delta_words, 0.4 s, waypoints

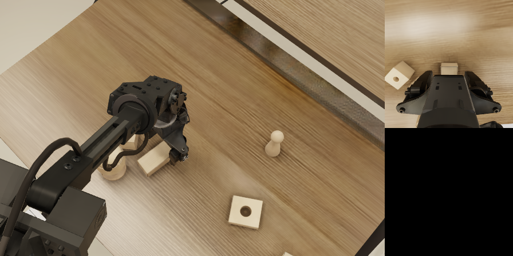R -43 711 312, 0 100 0, 65 0 -76, 50. Camera 748, 0 90 43, 100 0 0

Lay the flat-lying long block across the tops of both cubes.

R right 1 down 21 tipaway 0 open 1
